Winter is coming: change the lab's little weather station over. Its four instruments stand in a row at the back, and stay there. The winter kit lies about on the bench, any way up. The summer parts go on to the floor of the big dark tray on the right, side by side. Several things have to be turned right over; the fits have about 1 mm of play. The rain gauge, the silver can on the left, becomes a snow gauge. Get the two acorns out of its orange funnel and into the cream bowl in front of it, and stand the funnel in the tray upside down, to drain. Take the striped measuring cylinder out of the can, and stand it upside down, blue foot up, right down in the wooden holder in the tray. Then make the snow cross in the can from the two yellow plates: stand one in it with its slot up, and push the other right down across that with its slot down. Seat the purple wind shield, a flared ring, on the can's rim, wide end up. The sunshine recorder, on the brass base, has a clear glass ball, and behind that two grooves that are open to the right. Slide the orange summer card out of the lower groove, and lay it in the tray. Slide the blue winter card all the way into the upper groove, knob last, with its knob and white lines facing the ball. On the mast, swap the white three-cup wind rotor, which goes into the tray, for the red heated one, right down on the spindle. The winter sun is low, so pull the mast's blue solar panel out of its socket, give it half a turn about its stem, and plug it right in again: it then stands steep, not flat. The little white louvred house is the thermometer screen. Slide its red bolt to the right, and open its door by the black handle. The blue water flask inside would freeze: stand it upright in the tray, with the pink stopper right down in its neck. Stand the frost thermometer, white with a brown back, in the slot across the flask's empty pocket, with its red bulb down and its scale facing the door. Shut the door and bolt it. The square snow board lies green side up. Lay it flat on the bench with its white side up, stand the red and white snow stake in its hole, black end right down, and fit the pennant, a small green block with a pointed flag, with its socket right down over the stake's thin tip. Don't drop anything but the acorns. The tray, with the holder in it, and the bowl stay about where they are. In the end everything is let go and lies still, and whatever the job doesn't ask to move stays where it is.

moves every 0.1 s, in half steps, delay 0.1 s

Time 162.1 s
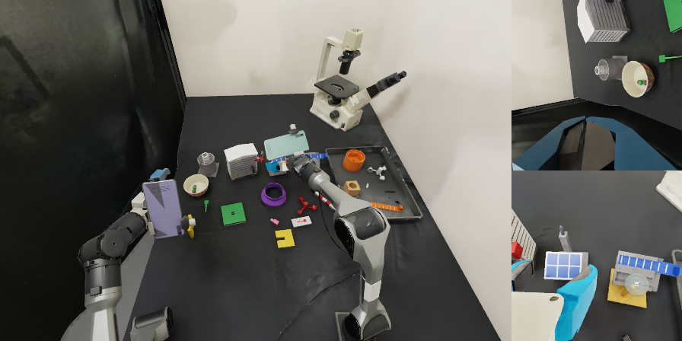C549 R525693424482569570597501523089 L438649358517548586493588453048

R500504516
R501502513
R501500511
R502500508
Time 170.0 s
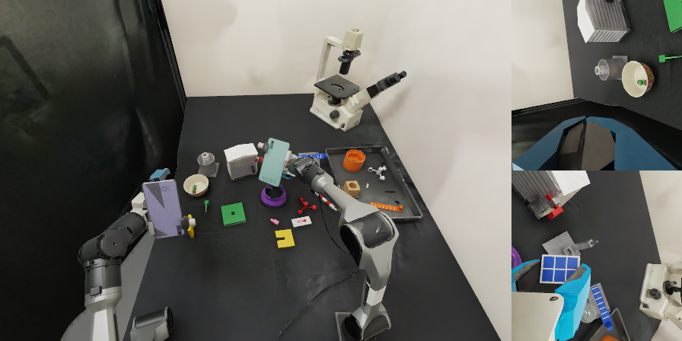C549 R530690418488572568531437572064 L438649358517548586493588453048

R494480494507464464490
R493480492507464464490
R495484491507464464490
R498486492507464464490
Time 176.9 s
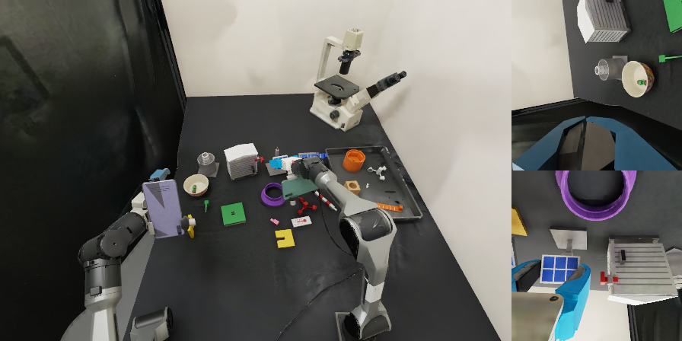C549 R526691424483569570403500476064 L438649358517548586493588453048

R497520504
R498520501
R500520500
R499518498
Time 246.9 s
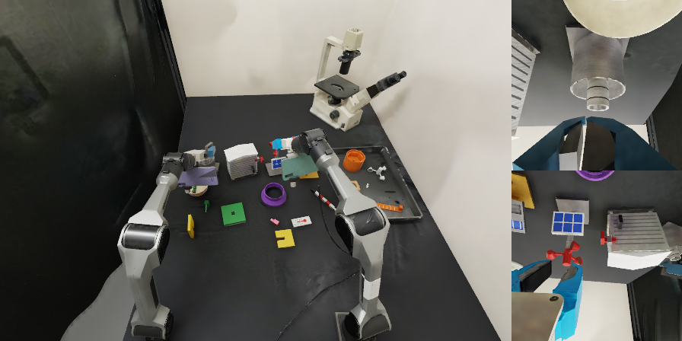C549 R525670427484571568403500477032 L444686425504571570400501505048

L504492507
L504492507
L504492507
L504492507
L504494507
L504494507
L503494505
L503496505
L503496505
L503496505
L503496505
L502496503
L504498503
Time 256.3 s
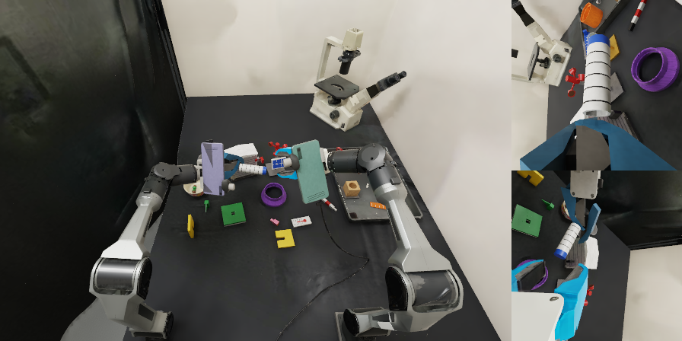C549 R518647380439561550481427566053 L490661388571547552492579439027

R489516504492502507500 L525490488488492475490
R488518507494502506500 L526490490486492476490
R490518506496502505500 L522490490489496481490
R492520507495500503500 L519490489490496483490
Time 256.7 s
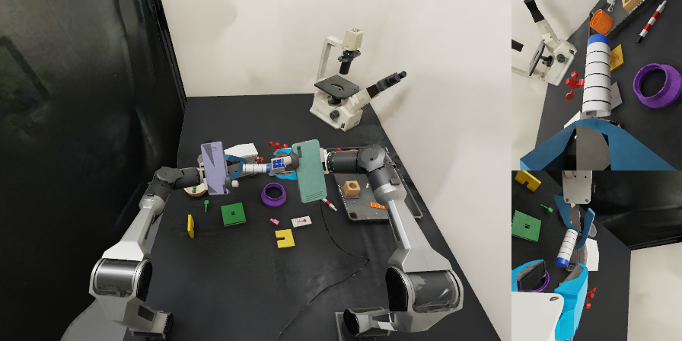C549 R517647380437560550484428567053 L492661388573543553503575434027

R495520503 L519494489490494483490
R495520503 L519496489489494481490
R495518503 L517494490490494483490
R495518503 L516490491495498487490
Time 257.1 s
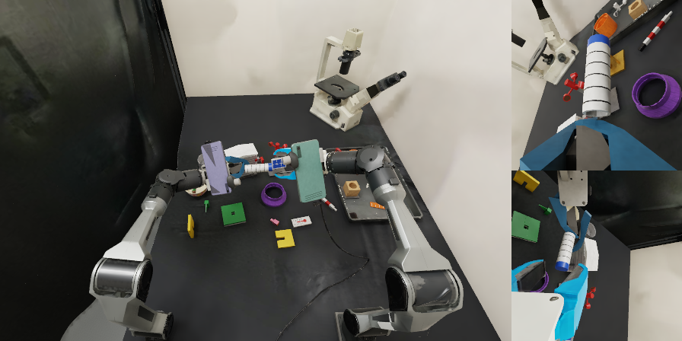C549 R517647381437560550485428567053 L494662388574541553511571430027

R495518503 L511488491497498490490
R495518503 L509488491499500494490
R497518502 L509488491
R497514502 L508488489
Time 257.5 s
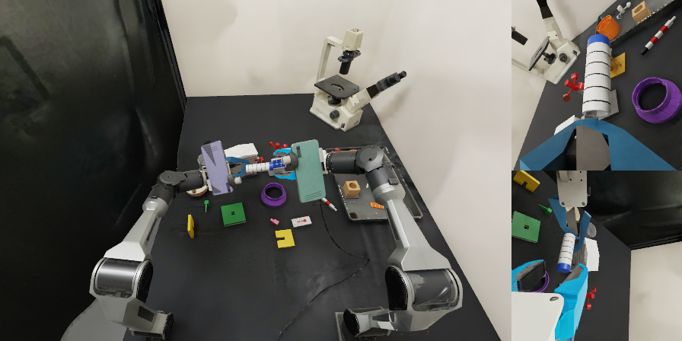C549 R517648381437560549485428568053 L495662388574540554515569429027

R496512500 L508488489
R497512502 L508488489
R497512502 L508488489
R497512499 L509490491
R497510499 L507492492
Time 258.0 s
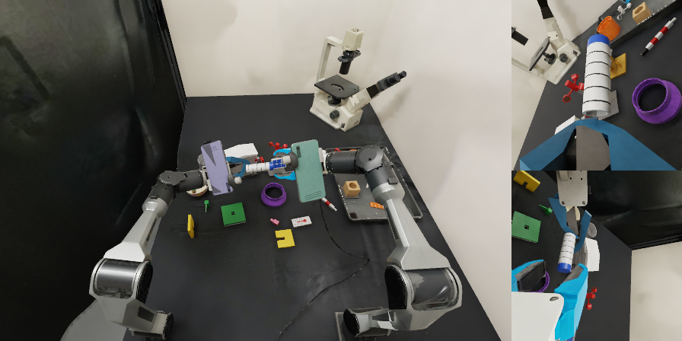C549 R517648381437560549485428568053 L495661387575539554515569429027

R497510499 L506496494
R497512499 L504498495
R497510499 L504498495
R497510499 L504498495
R497510499 L504498495
R497512499 L503498496
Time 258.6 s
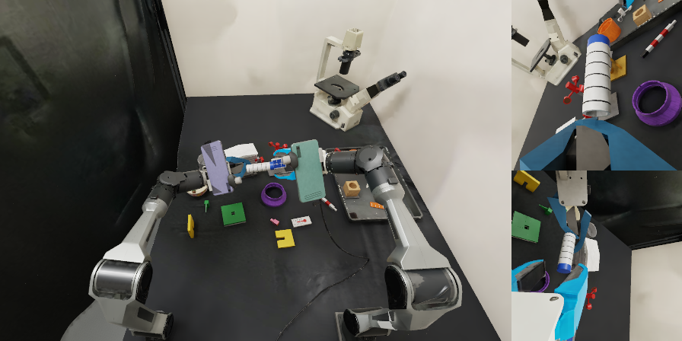C549 R517648381437560549485428568053 L496661387575539554516569429027

R498512501
R498510501
R498512501
R497510499
R497510499
R498510501
R487522510
R478536519497502499500
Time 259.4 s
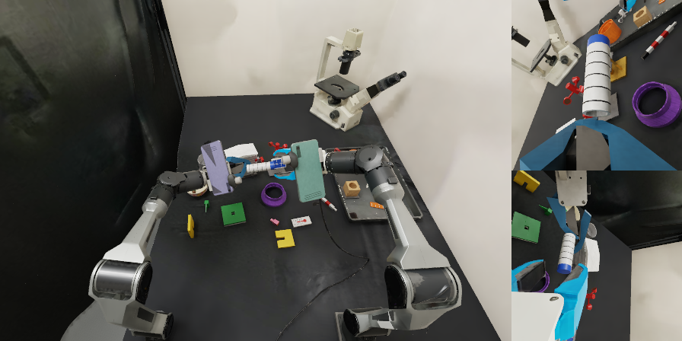C549 R516649381437560549485429568053 L496661387575538554516568429027

R482532517
R483534519
R486534519
R486534519
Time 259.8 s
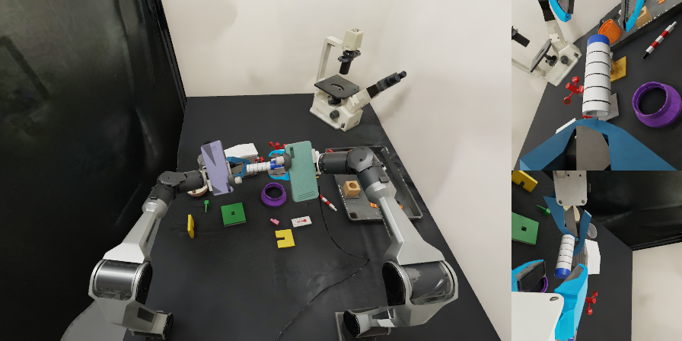C549 R513652383437560549486429569053 L496661387575538554516568429027

R486532517
R487528514
R489524513
R490522510
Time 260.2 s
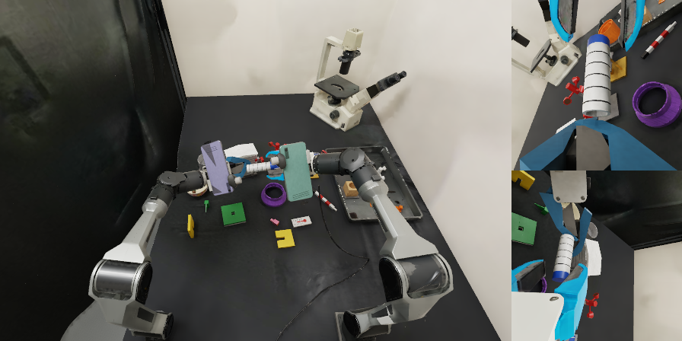C549 R510655386437560549486429569053 L496661387575538554516569429027

R490522510
R490520510
R491520509
R495516507
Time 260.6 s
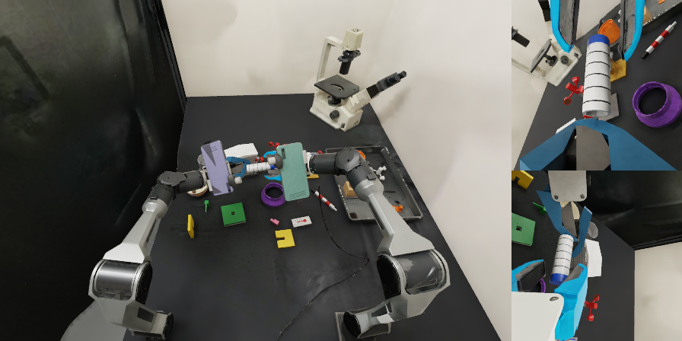C549 R509657387437561549486429569053 L496661387575538554516569429027

R496514505
R497510504
R499510503
R499510503
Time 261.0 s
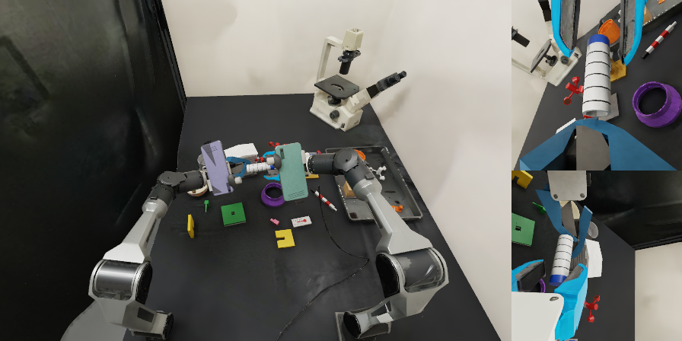C549 R508658388437561549486429569053 L496661387575538554516569429027

R499510503
R499510503
R499510503
R499510503
R500508500
R500506500
R500504500
hold
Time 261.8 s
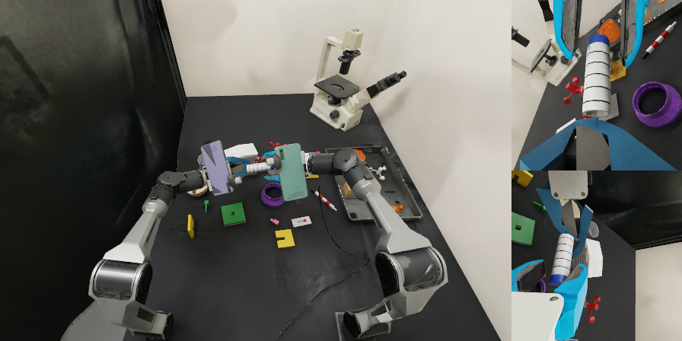C549 R508658388438561549486429569053 L496661387575538554516569429027

hold
R500502500500500500492
R500502500500502500492
R500500500500502500485
R499500498500500500485
R502498499500500500485
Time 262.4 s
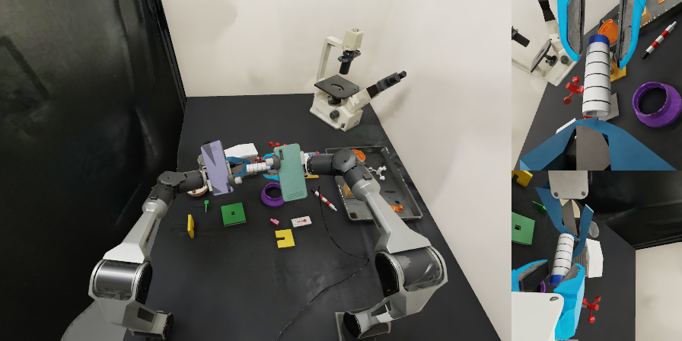C549 R508659388438561549486429569038 L496661387575538554516569429027

R502500499500500500485
R502500499500500500485
R502498499500500500485
R502498499500500500492
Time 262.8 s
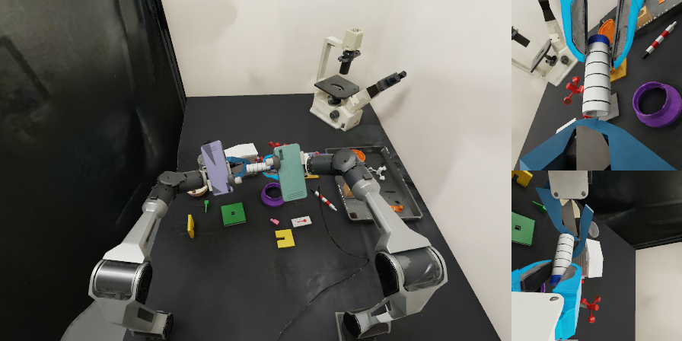C549 R508659388438561549486429569028 L496661387575538554516569429027

R502498499500500500492
R502500499500500500492 L500500500500500500527
L500500500500500500527
L500500500500500500517
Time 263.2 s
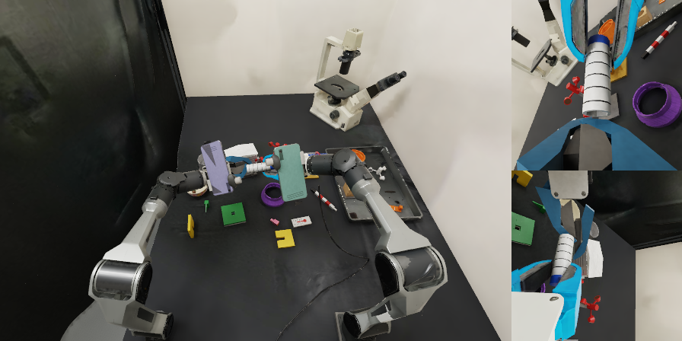C549 R508659388438561549486429569028 L496660387575538554516569429035

hold
hold
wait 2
L483494489
L466486475
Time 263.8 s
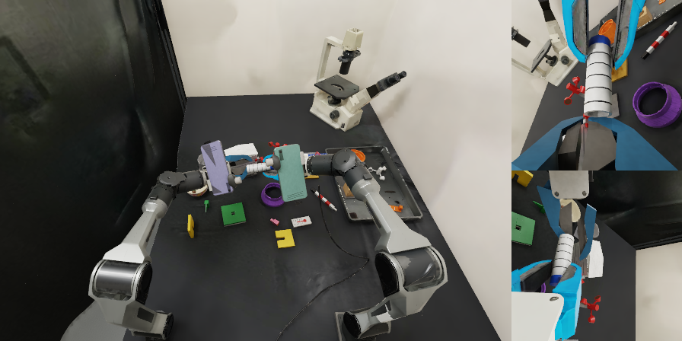C549 R508659388438561549486429569028 L496660387575538554516569429052

L449478462
L443476454
R514506504502500495490 L435482449496496505500
R528512510505500488490 L431488449493492508500
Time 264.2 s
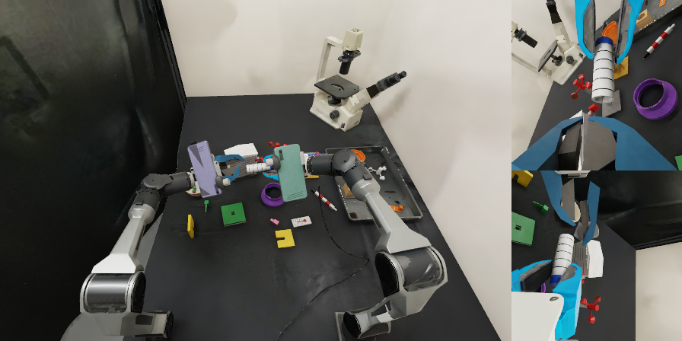C549 R508659388438561549486429569028 L487655382575536555518570430052

R534514511506500485490 L444496458493490508500
R551524518506500478490 L438504463492482511500
R564530521508500473490 L429512466492476514500
R566530520510500472490 L427514472492472514500
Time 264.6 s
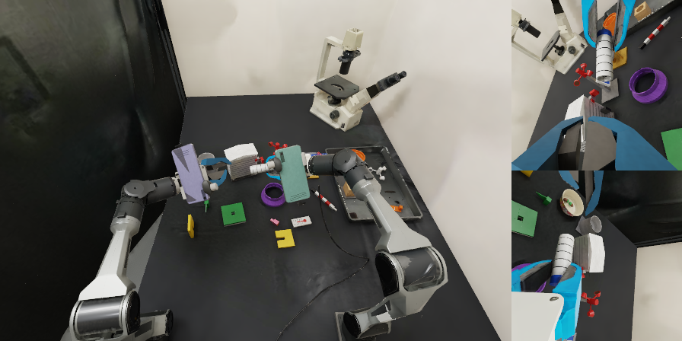C549 R512661389442564550480429567028 L477652374569540560519569431052

R575532525509500467490 L425512473492470514500
R583534525510498465490 L420510476493466513500
R581532526510498465490 L421506482495466512500
R585530526510498465490 L418502484497464511500
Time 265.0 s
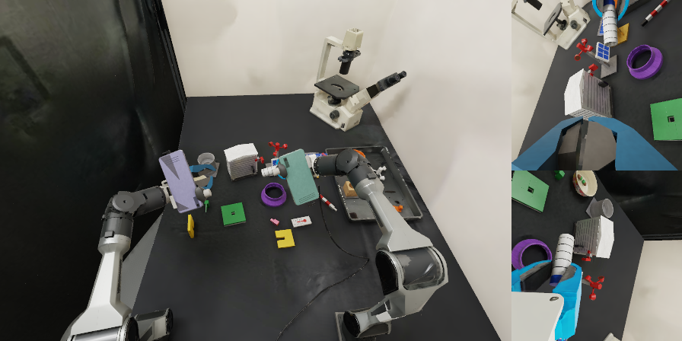C549 R523667392452570553468430564028 L466652368557547568525569432052

R590528526509498463490 L414500481499462510500
R587524525508498466490 L418500484500464509500
R591522525507498464490 L420496483502464508500
R593520524508498461490 L421494482504464507500
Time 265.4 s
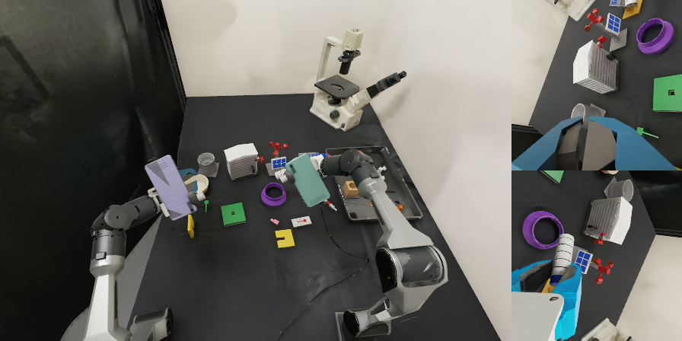C549 R535672395464575555454434560028 L455651364541550576533570437052

R588516522507498464490 L427492483504468507500
R593514519507496464490 L435492486506472506500
R598510521506496462490 L441492489505474504500
R594508521507496464490 L448492492505478504500
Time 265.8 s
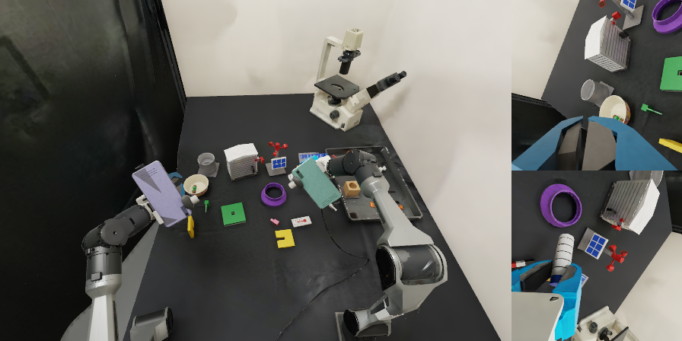C549 R548675397476579556441442557028 L446650360528549583539573444052

R595508518505496463490 L457492496504482503500
R598506516504496461490 L465494499504484503500
R595504514505496463490 L470496500504488503500
R598500512502496462490 L477496504502490503500
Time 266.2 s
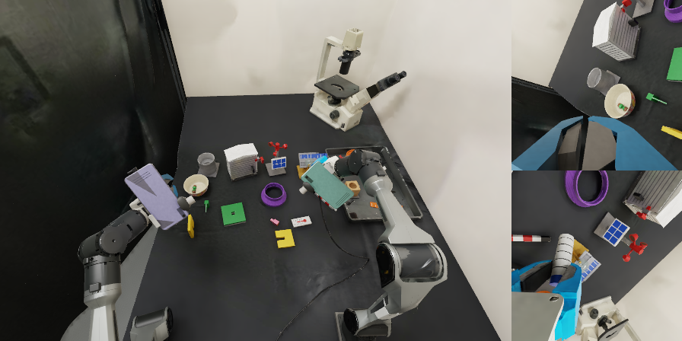C549 R562678398489581557430453553028 L441649358520548585543574448052

R601498513501496461490 L484498504502494503500
R595498511502496462490 L485496506
R598496508501496461490 L488494507
R601496506499496462490 L490496508
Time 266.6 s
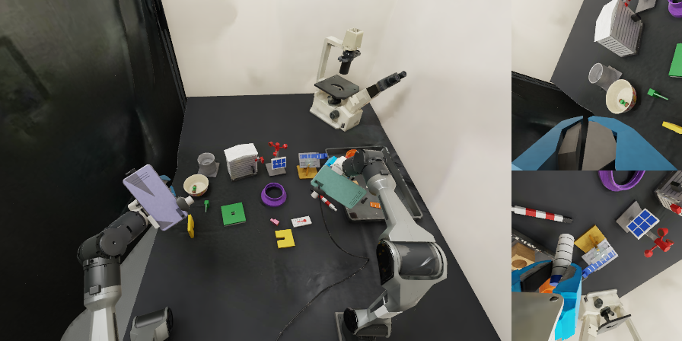C549 R575678399502582557420467551028 L439649358518548586544574449052

R595496507500496463490 L490496508
R597498506498496463490 L490496508
R591498504498496464490 L490496506
R583498505499496469490 L490496506
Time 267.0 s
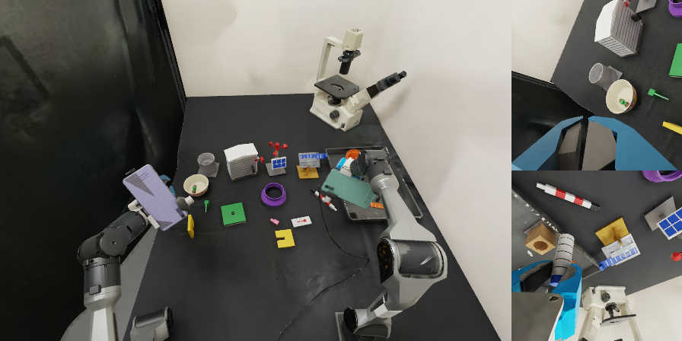C549 R588679399515581556414483548028 L439649358518548586544574449052

R572502506499496473490 L490496508
R560506506496496477490 L490496508
R550510504497498481490 L490496508
R541508505498498485490 L490496508
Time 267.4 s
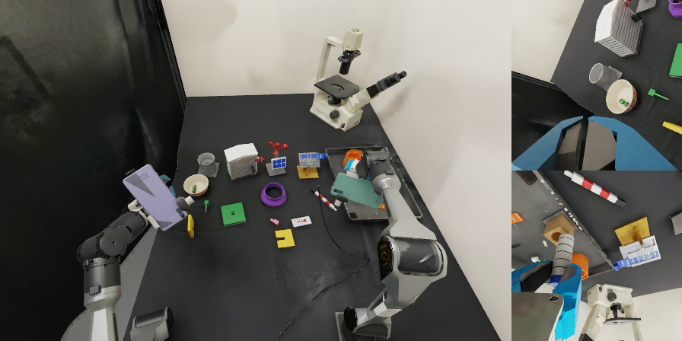C549 R597680398523580555412494546028 L439649358518548586544574449052

R533508507500500488490 L490496508
R527510508500500491490 L490496508
R523512508501500493490 L490496508
R520510507 L492498507
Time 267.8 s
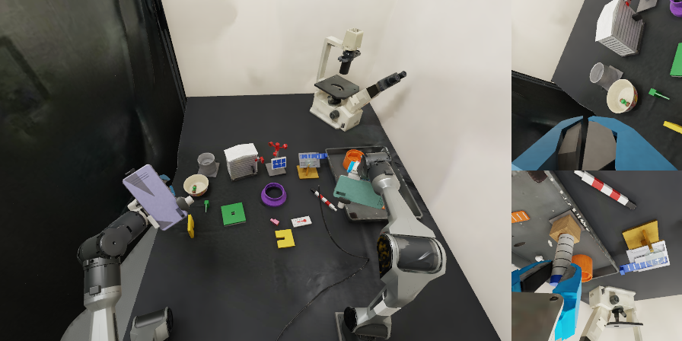C549 R600682398526580554411499545028 L439648358518548586544574450052

R521510509 L495500503
R519510510 L497500502
R519506510 L497502502
R518500508 L497502502
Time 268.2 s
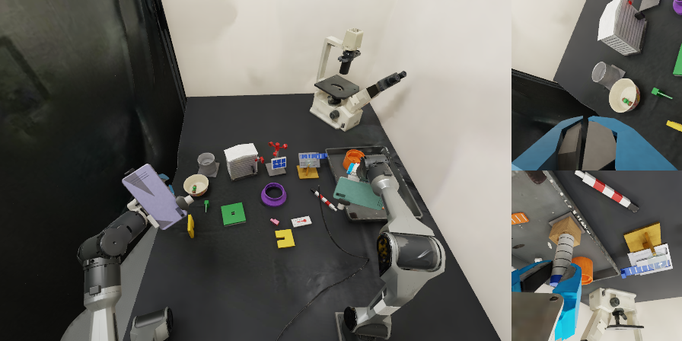C549 R601685399526580553411499545028 L438648358517547586544575450052

R517496506 L497502502
R517494506
R517494506
R517494506
R517494506
R517494506
R515496506
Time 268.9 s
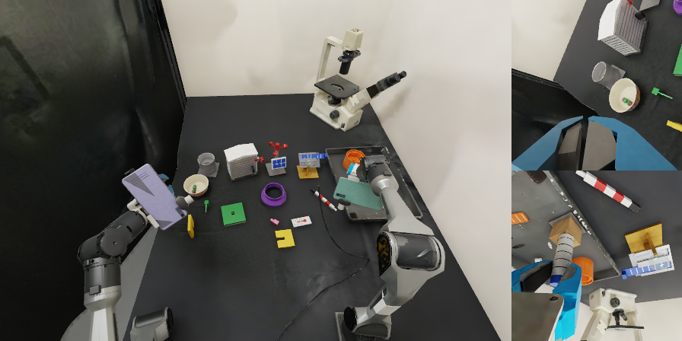C549 R601685399527580553411500545028 L438648358517547587544575450052

R512496505
R509496504
R509496504
R509496504
R509496504
R509496504
R509498504
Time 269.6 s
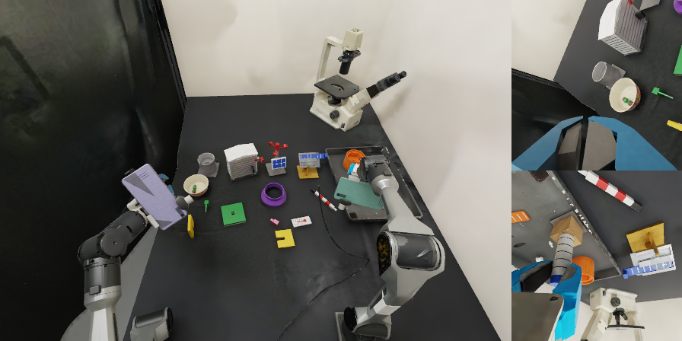C549 R602685399527580554411500545028 L438648358517547587544575451052

R506498503
R504498503
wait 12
R500498500502500499490
R501500502503500498490
R501500502506500499490
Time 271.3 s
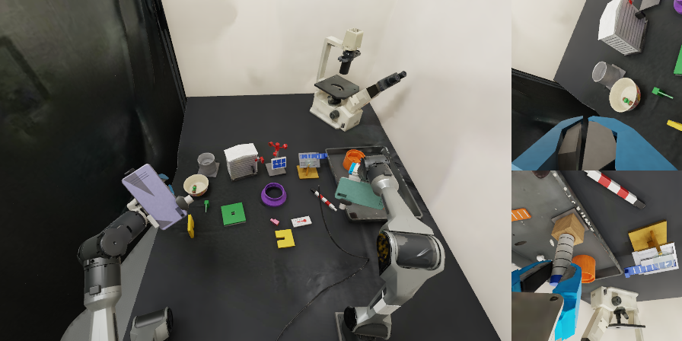C549 R603685400528579554411501545028 L438648358517547587544575451052

hold
R497502495
R497496495
R497494495
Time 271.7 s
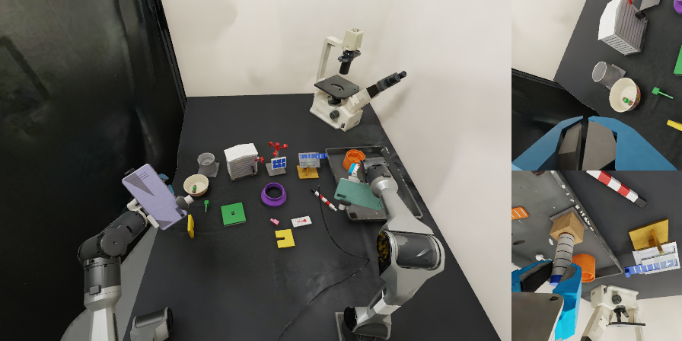C549 R603686401529578556411500545028 L438648358517547587544575451052

R497496495
R498498497
R498498497
R498498497
R498498497
R498498497
R498498497
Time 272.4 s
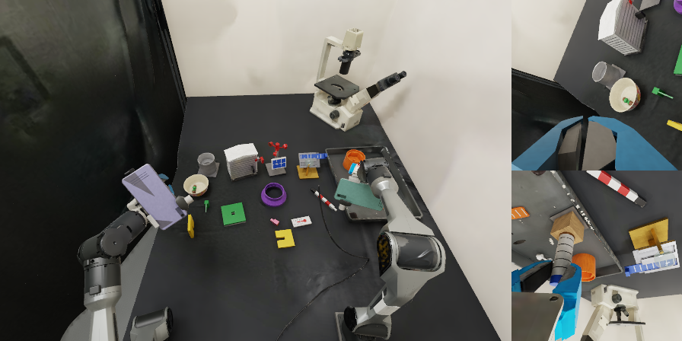C549 R603685400529578556411500546028 L438648358517547587544575451052

hold
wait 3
R497504499
R498508501
R498510501
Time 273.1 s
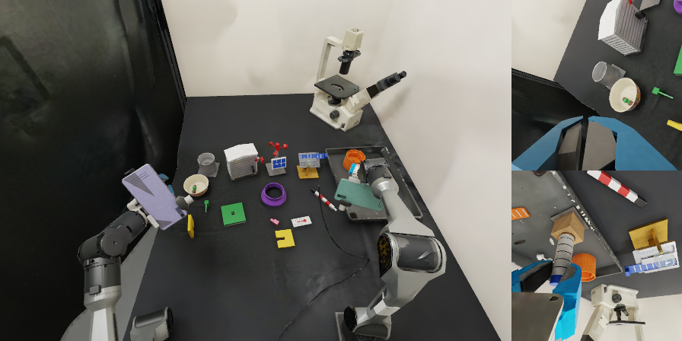C549 R603685400529578556411500545028 L438648358517547587544575451052

R499510503
R499510503
R499510503
R498510501
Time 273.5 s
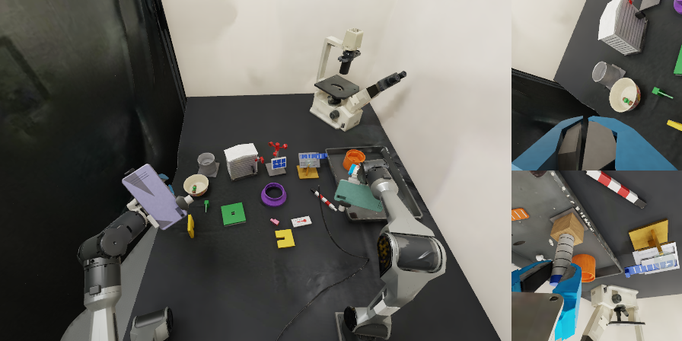C549 R603686400529577556411500545028 L438648358517547587544575451052

R500508500
R501508502
R501506506
R502506508
R502508508
R503508510
R504508511
R503506510
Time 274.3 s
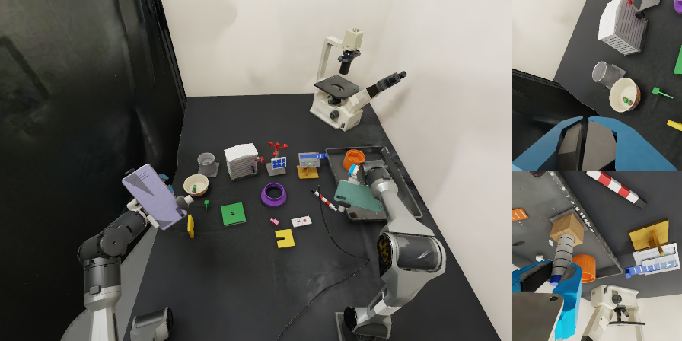C549 R603687400529577556411500546028 L438648358517547587544575451052

R502506508
R498506505501498497490
R497508504505498497490
R496510500507498496490
